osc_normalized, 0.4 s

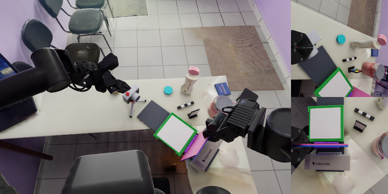R 239 -321 249, 4 4 -100, -67 -74 -5, 5. L 477 -2 218, 13 -63 -77, -98 -21 0, 0. Camera 81 -72 919, 45 -2 -89, -4 -100 0

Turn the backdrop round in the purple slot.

[0.001, -0.001, -0.003, 0.003, 0.001, 0.013, 0.30, 0.000, 0.000, 0.000, 0.000, 0.000, 0.000, 1.00]
